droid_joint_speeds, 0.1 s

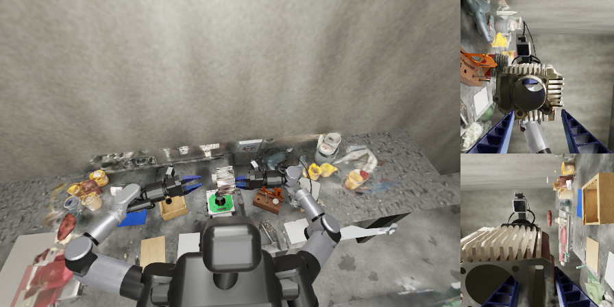R joints -52 -53 31 -76 -152 68 -84, 429 -40 263, 5 100 0, 0 0 -100, 39. L joints -47 88 -43 -104 7 -44 -80, 413 103 318, 30 -95 -2, 3 -1 100, 56. Camera -106 -21 1155, 62 -2 -78, -5 -100 -1

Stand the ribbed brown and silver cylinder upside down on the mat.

[0.00, 0.00, 0.00, 0.00, 0.00, 0.00, 0.00, 1.00, -0.23, -0.16, 0.02, 0.00, -0.14, 0.13, -0.28, 0.46]
